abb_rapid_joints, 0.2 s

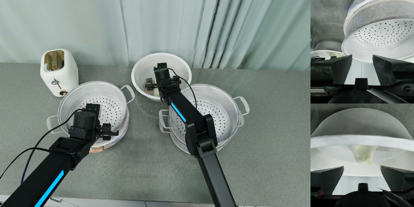R joints 20 158 136 -15 13 8, 667 -42 105, 78 6 -63, -10 99 -2, 83. L joints -12 72 46 -20 -5 -6, 347 197 228, 66 -5 -75, 8 100 0, 40. Camera -5 -17 949, 54 1 -84, 0 -100 -1
T_ROB_R: MoveAbsJ [20.2,158.2,135.8,-15.2,12.9,8.0], vmax, fine, tool0;
T_ROB_R: g_MoveTo 82.7;
T_ROB_L: MoveAbsJ [-12.3,72.4,46.1,-20.3,-4.9,-5.6], vmax, fine, tool0;
T_ROB_L: g_MoveTo 39.9;

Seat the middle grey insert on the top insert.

T_ROB_R: MoveAbsJ [18.9,156.5,137.7,-19.9,11.8,6.4], vmax, fine, tool0;
T_ROB_R: g_MoveTo 83.2;
T_ROB_L: MoveAbsJ [-15.1,74.0,47.3,-20.1,-6.9,-7.7], vmax, fine, tool0;
T_ROB_L: g_MoveTo 40.3;
